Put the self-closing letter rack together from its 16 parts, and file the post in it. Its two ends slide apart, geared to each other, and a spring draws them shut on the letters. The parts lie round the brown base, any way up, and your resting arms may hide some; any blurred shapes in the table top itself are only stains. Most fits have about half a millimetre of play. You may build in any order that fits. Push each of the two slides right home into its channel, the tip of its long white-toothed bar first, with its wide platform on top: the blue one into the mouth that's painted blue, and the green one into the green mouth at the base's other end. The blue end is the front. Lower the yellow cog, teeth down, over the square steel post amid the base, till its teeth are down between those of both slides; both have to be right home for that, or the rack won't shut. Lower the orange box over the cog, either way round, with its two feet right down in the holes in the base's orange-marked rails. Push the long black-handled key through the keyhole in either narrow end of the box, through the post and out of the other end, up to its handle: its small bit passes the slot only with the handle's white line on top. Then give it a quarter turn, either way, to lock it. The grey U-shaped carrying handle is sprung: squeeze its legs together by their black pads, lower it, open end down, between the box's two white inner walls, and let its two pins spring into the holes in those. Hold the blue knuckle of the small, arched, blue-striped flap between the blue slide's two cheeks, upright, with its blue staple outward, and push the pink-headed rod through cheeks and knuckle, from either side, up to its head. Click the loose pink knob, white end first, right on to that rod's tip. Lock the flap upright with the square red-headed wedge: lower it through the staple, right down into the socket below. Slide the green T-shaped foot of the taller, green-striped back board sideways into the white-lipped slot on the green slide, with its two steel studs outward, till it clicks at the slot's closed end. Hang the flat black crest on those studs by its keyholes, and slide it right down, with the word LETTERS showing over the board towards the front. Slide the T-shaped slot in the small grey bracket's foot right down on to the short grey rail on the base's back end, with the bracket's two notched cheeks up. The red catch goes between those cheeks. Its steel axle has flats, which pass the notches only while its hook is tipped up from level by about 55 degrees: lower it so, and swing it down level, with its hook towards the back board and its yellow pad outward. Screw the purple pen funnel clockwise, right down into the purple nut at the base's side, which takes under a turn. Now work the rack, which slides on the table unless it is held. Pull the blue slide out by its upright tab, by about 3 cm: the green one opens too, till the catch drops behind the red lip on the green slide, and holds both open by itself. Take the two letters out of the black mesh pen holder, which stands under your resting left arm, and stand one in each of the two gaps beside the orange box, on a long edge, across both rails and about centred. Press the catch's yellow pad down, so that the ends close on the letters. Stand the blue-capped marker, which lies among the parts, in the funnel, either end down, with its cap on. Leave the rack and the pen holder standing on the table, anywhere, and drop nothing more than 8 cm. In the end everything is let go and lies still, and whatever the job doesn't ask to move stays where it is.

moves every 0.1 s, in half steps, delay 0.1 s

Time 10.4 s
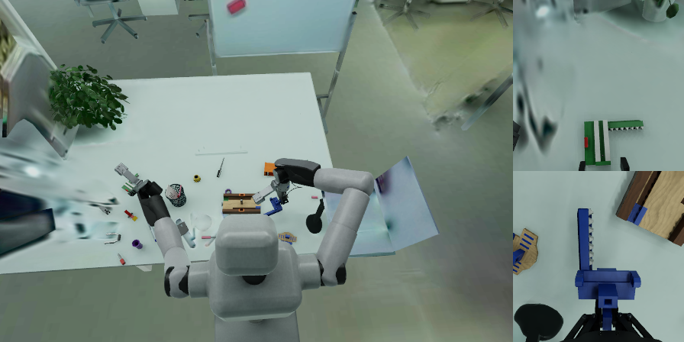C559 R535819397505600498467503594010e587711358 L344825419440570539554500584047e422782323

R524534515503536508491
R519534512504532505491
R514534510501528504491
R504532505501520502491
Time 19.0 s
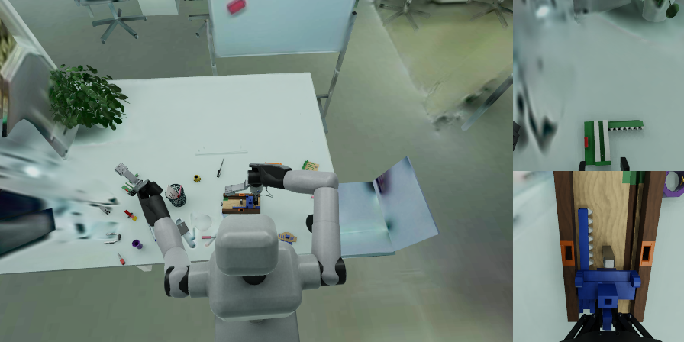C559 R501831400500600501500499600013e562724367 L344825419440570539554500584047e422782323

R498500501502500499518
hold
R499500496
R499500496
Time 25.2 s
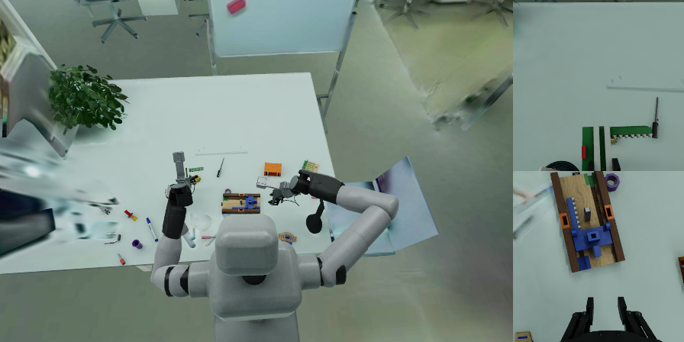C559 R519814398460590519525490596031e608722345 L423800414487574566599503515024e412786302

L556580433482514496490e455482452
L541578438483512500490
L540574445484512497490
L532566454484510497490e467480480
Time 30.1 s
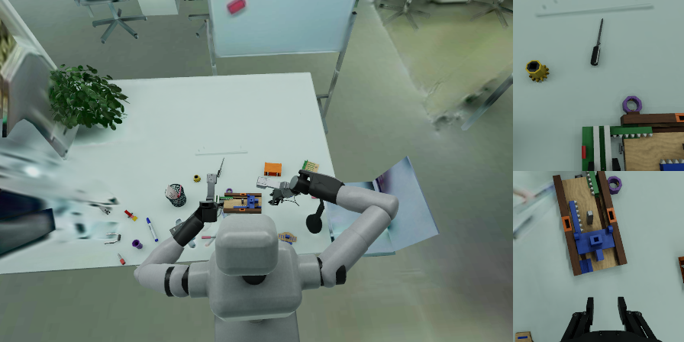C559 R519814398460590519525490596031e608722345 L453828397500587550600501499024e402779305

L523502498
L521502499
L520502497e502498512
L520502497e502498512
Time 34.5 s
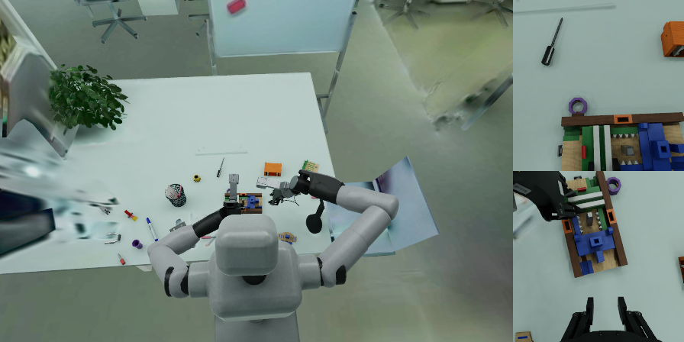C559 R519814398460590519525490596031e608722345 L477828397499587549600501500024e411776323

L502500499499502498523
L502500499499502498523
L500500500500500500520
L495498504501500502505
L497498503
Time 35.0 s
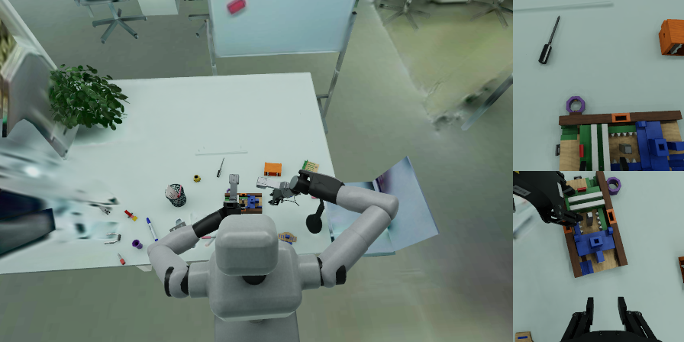C559 R519814398460590519525490596031e608722345 L477828396500588548600500499045e410776323

hold
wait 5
L500490494
L500480489
L498466488
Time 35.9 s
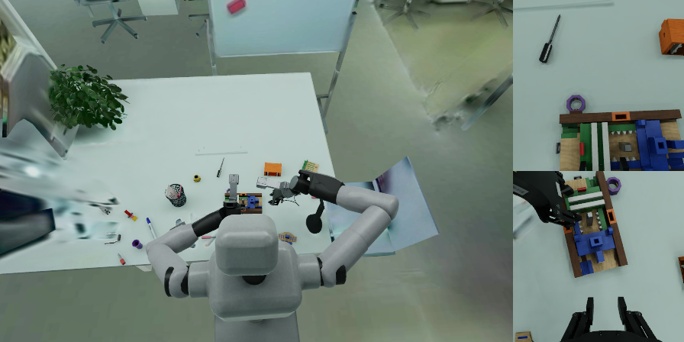C559 R519814398460590519525490596031e608722345 L478826395501588548600499500045e408771326

L495462485
L481466500499502503500
L471474513496502501500e473444520
L448480534494502502500e465442509
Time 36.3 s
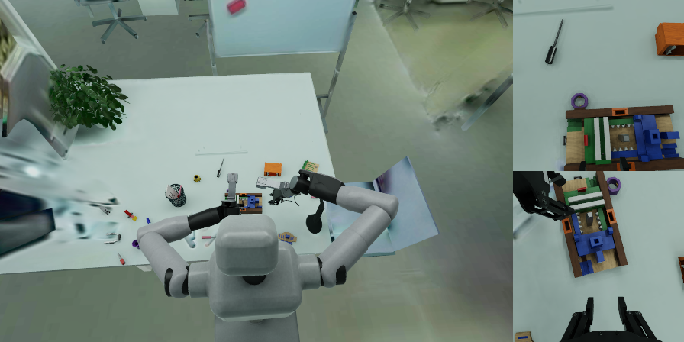C559 R519814398460590519525490596031e608722345 L476821393501589546600499499045e402760333

L429482549494502502500
L411486564492500503500
L403490571492500501500
L395492581492500501500
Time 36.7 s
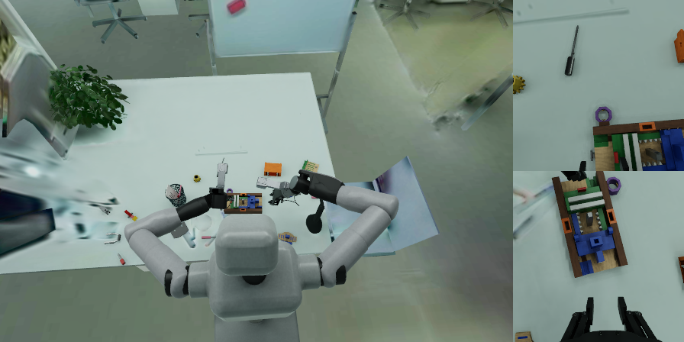C559 R519814398460590519525490596031e608722345 L460818405502592540600500495045e395750333

L390496583490500502500e486462503
L393498581490498502505e498470511
L398502577492498503505
L414506569492500503500
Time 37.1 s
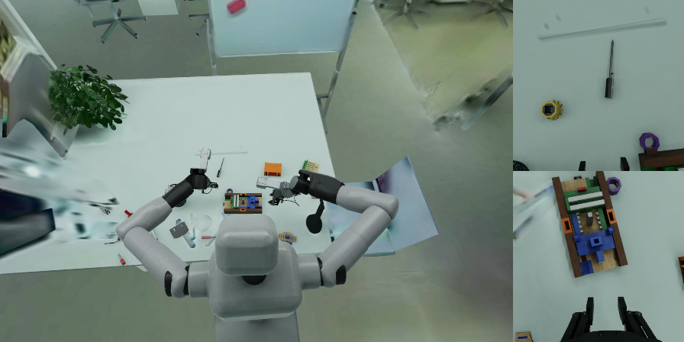C559 R519814398460590519525490596031e608722345 L441818419502594534600500494048e393744333

L429506562492500501500
L441508553494500500500
L449512546494500500500
L464516534
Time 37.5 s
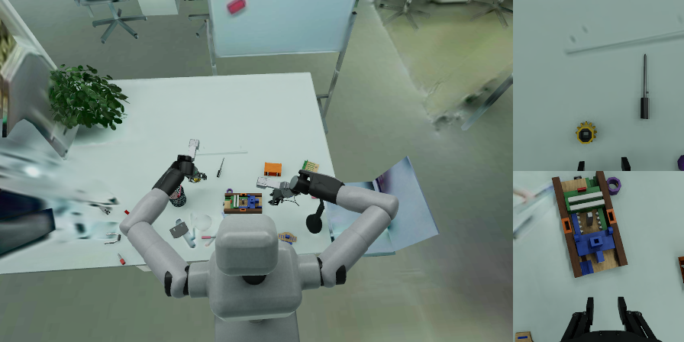C559 R519814398460590519525490596031e608722345 L427820431502596529600500493050e397742338

L472514527496500501500e525480529
L486514516e520478525
L490508512497500503500
L498506505
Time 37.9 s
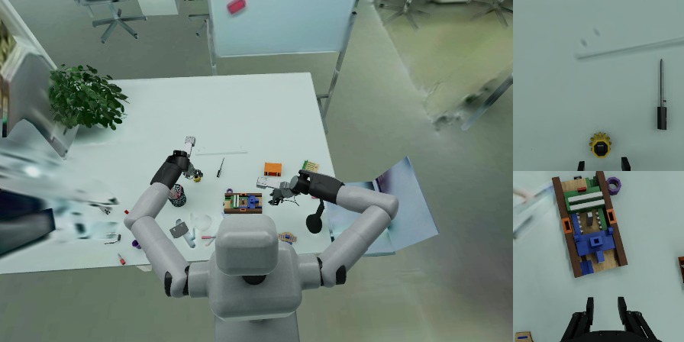C559 R519814398460590519525490596031e608722345 L422823435502596526600500493050e401740342

L501504502
L503502501
L504502501
L504500501
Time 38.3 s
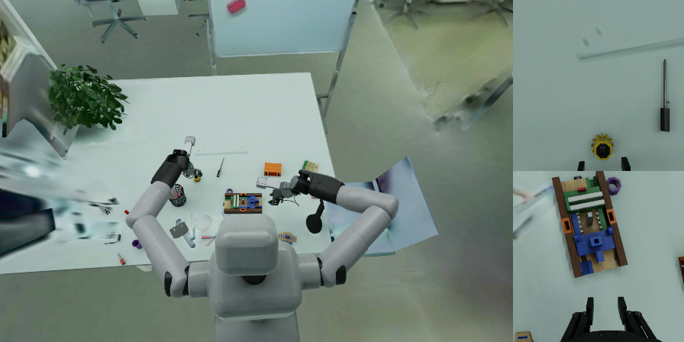C559 R519814398460590519525490596031e608722345 L422823436502597526600500493050e402740344

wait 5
L501518502
L501532504
L502532499
L500526500
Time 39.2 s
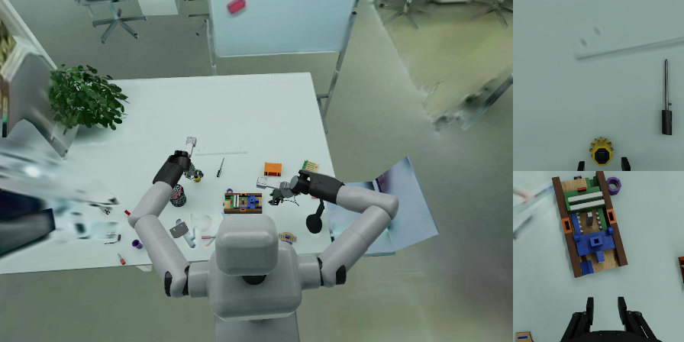C559 R519814398460590519525490596031e608722345 L422826436502597526600500492050e404740344

L499522504
L501522502e510494509
L500520500e507490508
L497514503
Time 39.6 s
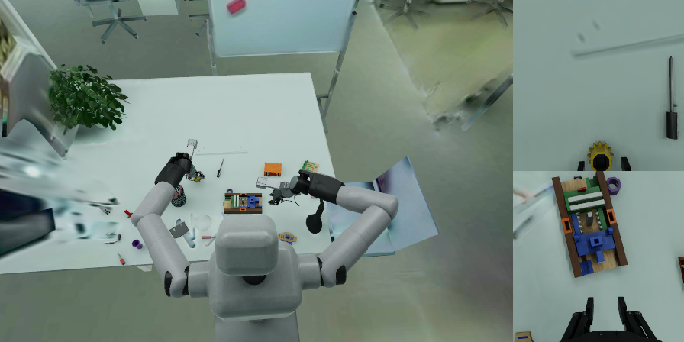C559 R519814398460590519525490596031e608722345 L422831437502597526600500492050e406741346

L499512504
L499514504
L498512501
L500508500
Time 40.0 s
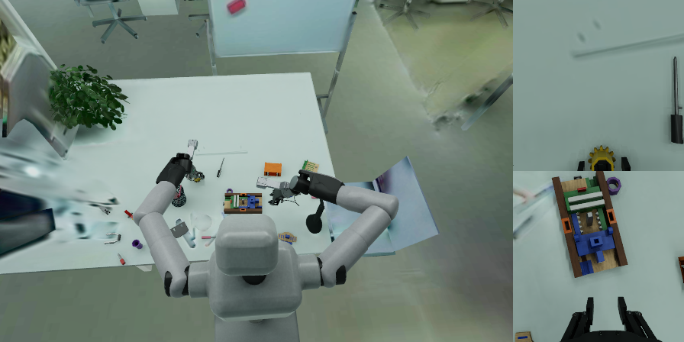C559 R519814398460590519525490596031e608722345 L422833438502597526600500493050e407741347

hold
L502504499500500500460
L499502498500500500460
L499502498500500500462
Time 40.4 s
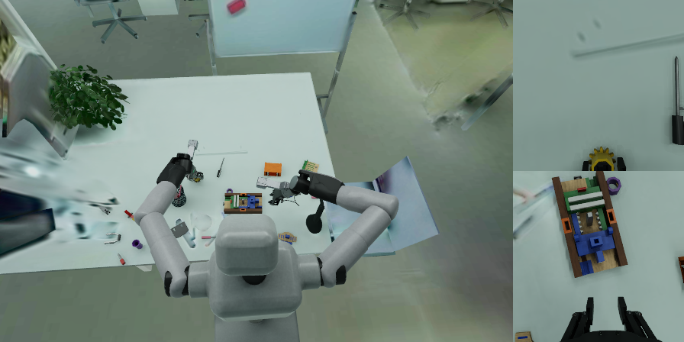C559 R519814398460590519525490596031e608722345 L422833438502597526600500493033e408741347

L497502499500500500473
L497502499500500500473
L497502499500500500473
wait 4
R502500495499498504500 L499490498
R504500492499496509500 L499478498
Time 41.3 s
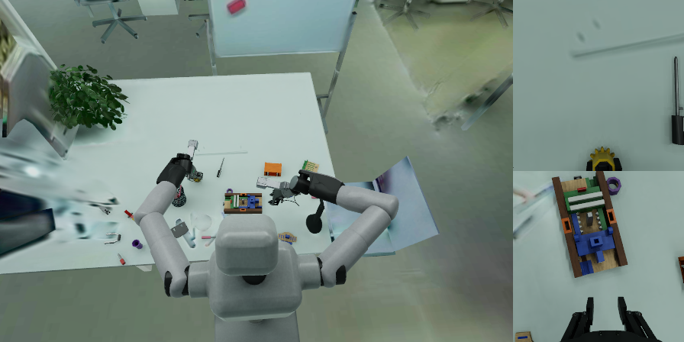C559 R519813398459589519524490597031e609722343 L422834437502597526600500492028e407741347

R514498467497492516500 L503464501
R521494446497488520500 L505452507502502499490
R529492432496486525500 L512458504502512499490
R528490430497486527500 L521466499503522497490
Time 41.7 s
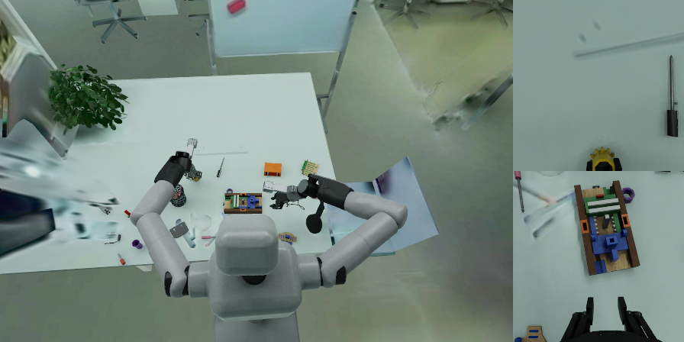C559 R521812389445582513516494599031e615723335 L422827437502597525599501489028e405737346

R526494437496490523500 L539468484501534497490e481458494
R523496447494490519500 L554466474500540500490e481452494
R516496462497492514500 L572462465503548501490
R513500476498496511500 L586464456502552499490
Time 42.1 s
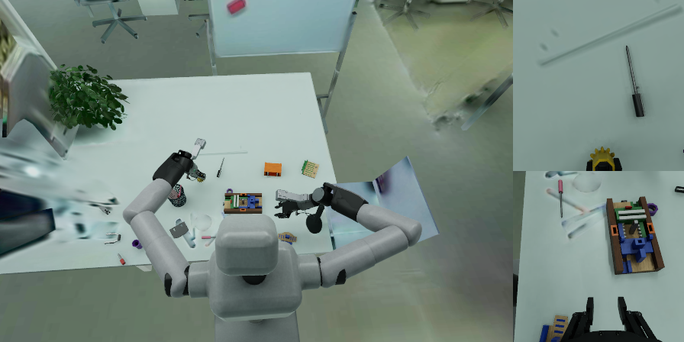C559 R525810379433574507509498600031e621724325 L431823432509597523594500466028e402732345

R506500487498496507500 L593466451502554499490
R504504494 L597468450502554499490
L600470447502554499490
L600472447502554499490
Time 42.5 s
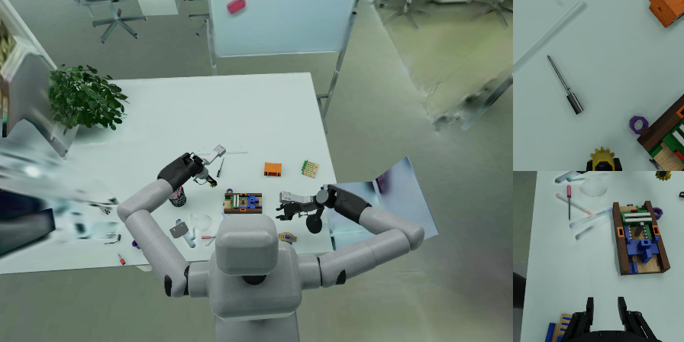C559 R526810377430571505507499600031e622725322 L449818421517597519574500433028e400725344

L602476448500554500490
L599478449500554500490
L592482454502550499490
L582486457502546499490
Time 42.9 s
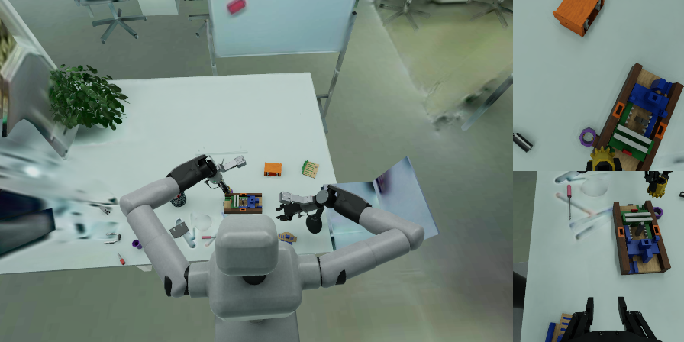C559 R526810376430571505507499600031e622725322 L470815409524597510539500408028e405719347

L570492464500540500490
L559496470500536500490
L546500479502532499490
L536502483502528499490
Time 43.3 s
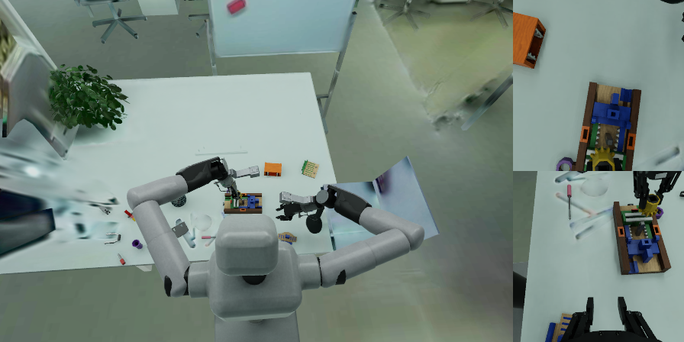C559 R526810376430571505507499600031e622725322 L482815402526597503514500401028e410716350

L524504489500520500490
L518504496500516500490
L511502500503512501490
L507502502503508501490
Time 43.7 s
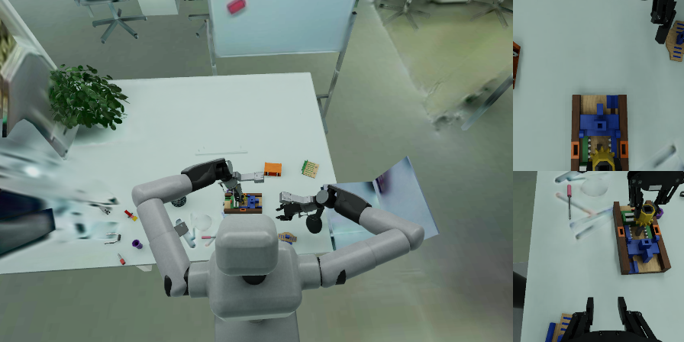C559 R526810376430571505507499600031e622725322 L485816400526597500502500400028e413716352

L505498502
L505496502
L505496502
L505496502
L503496503
L503496501
L503496501
L503496501
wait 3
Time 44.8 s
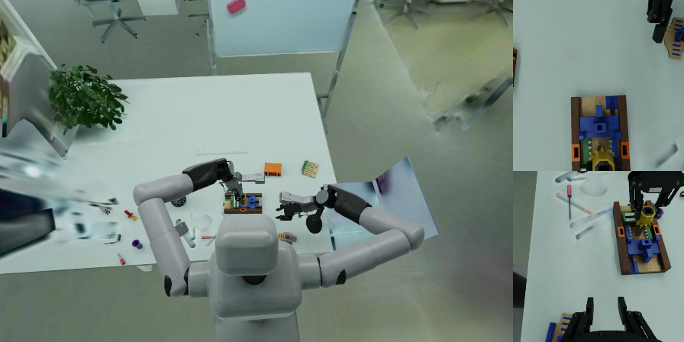C559 R526810376430571505507499600031e622725322 L486816400526597500500501400028e414716352

hold
L500504500
L499510503
L499514503
L498518501
L497518499
L497518499
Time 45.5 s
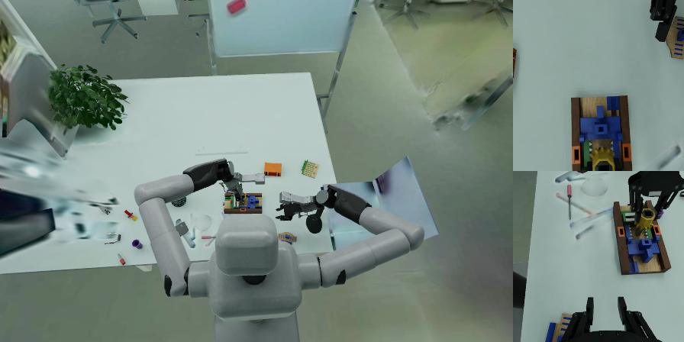C559 R526810376430571505507499600031e622725322 L486818401526597501500501400028e414717353

L499520498
L501520497
L501516497
L500514500
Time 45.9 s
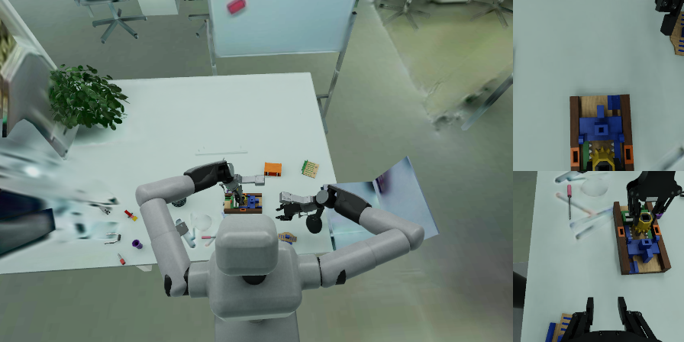C559 R526810376430571505507499600031e622725322 L486822401525597501500501400028e415719353

L500516500
L501518497
L501518497
L499518498
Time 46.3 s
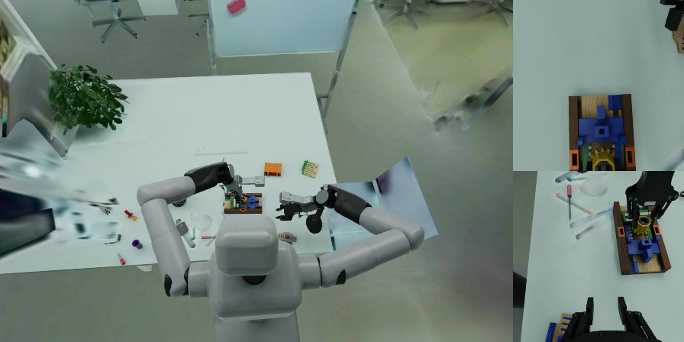C559 R526810376430571505507499600031e622725322 L486824401525597501500501400028e415720353

L500516500
L502516499
L502516499
L501512497
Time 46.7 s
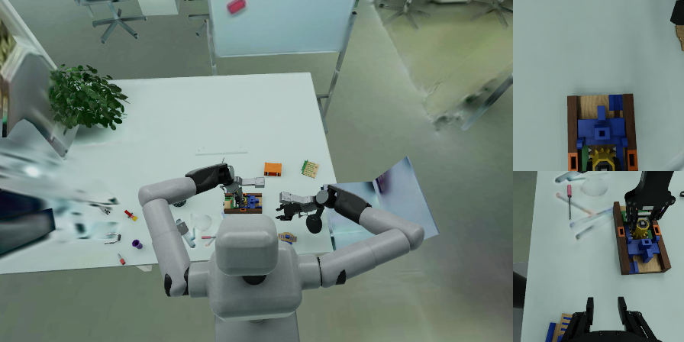C559 R526810376430571505507499600031e622725322 L486827401525597500500500400028e416721354

L501512497
L500516500
L501514497
L501508497
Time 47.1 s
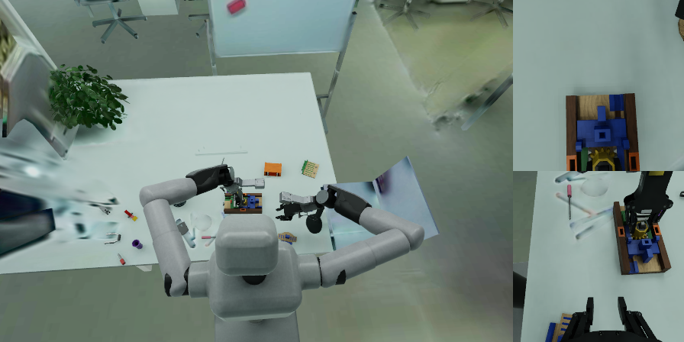C559 R526810376430571505507499600031e622725322 L486829401526597500500500400028e416723354

L499504498
L499504498
L501504497
L501504497
L499504498
L499504498
L501504497
L501504497498500501523
L499504498498500501523
L499504498500500500520
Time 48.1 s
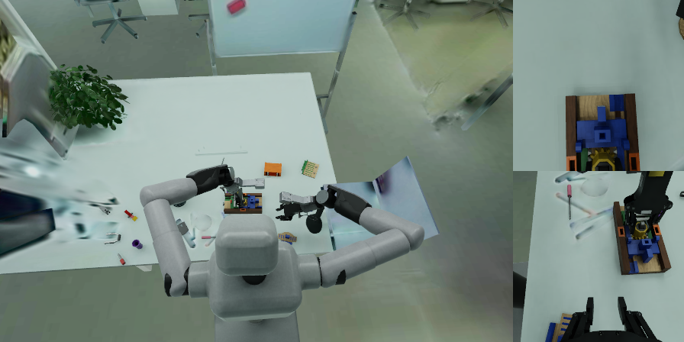C559 R526810376430571505507499600031e622725322 L486829401525597500500500400037e417723354

L498504501500500500505
L498502501
hold
hold
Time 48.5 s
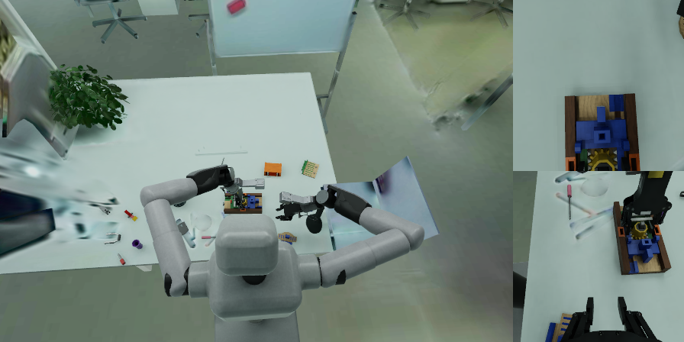C559 R526810376430571505507499600031e622725322 L486830401525597500500500400049e417723354

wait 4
R502494499501496502500 L497490499
R502486499501490502500 L496480499
R508480504500480500500 L492470503
R508472505502472499500 L491464503
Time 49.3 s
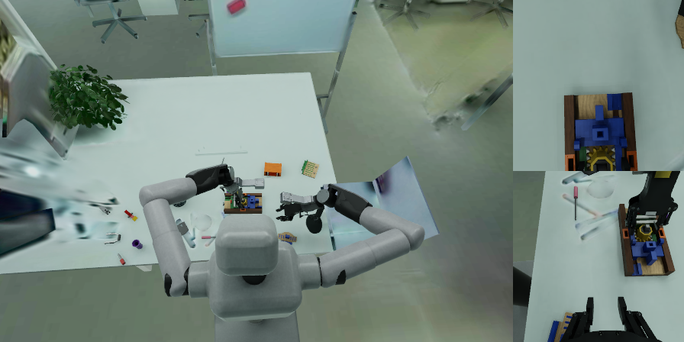C559 R527808375429571498498501600031e621724324 L485827400525597500499500400049e416721354

R513476506502462499506 L492468503
R518480502502454499506 L494474502
R522490503502448499506 L498486501
R522498501502446499500 L501494502
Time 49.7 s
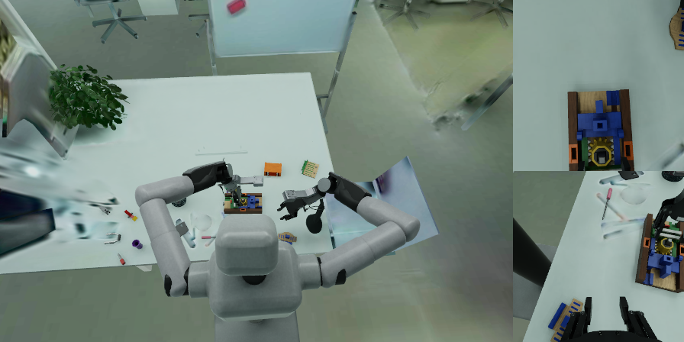C559 R529804373432570478470500595036e618723330 L484822401525597500499500400049e414719353

R523510498502448499500
R521514494502446499500
R523522492501446497500
R518526491501448497500
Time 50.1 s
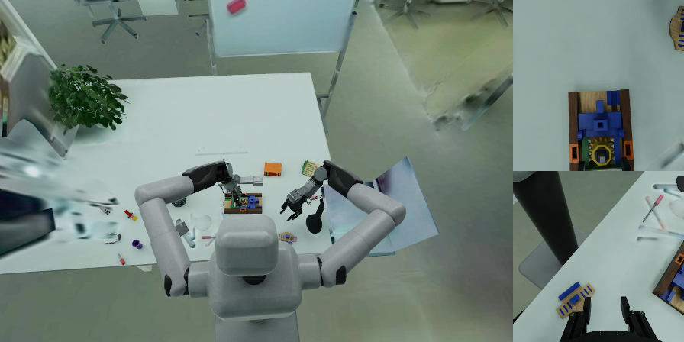C559 R535806370449571452431499572038e608723344 L484822401525597500499500400049e414718353

R517532489500452500500
R516538486499452498500
R521542488501456496500
R517540488501460497500
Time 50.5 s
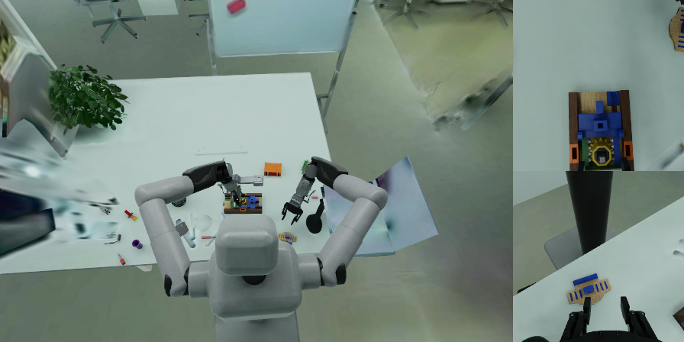C559 R539813367467570437410498545038e596722355 L484822401525597500499500400049e414718353

R512542487501468497500
R507544485501472497500
R503538486499478498500
R498532488499484498500
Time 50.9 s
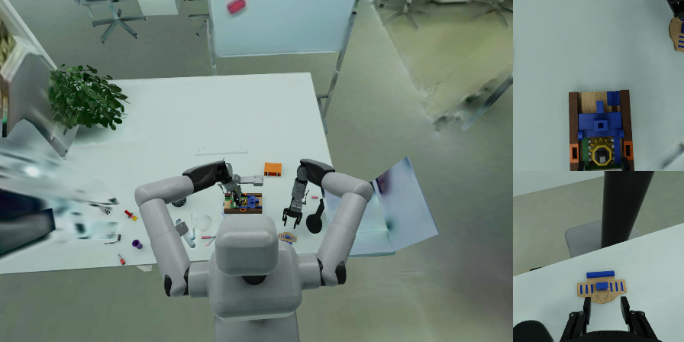C559 R541822364482571432403499525038e587724360 L484822401525597500500500400049e414718353

R499526492500490500500
R496520495500492500500
R497510499
R496502501
